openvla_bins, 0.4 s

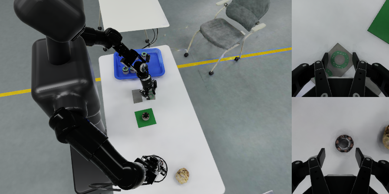R 56 364 1047, 20 23 95, 83 47 -29, 67. L 38 -8 1341, 26 71 65, -69 61 -39, 56. Camera 1146, 0 -54 -84

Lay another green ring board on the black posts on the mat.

128 129 128 128 128 128 200 128 130 130 128 128 128 161
